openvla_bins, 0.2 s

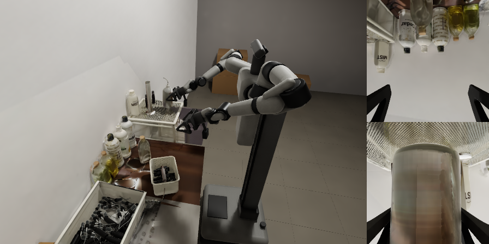R -104 -173 1556, -87 34 35, -14 51 -85, 69. L -7 11 1098, -79 28 55, -35 53 -77, 89. Camera 982, 0 -83 -56

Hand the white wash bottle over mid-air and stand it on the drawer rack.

139 122 147 135 139 130 81 128 128 128 128 128 128 255
